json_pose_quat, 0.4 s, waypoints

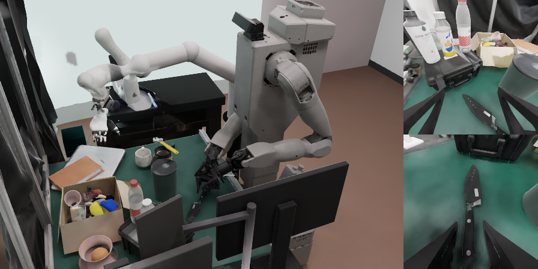R 385 130 32, 50 66 -56, 79 -61 -1, 45. L 439 256 227, 94 2 -35, 2 -100 1, 89. Camera 873 1507 1388, -27 -78 -56, -94 33 0
{"right": {"position": [0.385, 0.130, 0.032], "rotation": [0.212, -0.793, -0.387, -0.420], "gripper": 0.045}, "left": {"position": [0.439, 0.256, 0.227], "rotation": [0.004, -0.822, -0.010, -0.569], "gripper": 0.089}}

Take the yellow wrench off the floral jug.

{"right": {"position": [0.377, 0.095, 0.097], "rotation": [0.225, -0.779, -0.381, -0.446], "gripper": 0.046}}
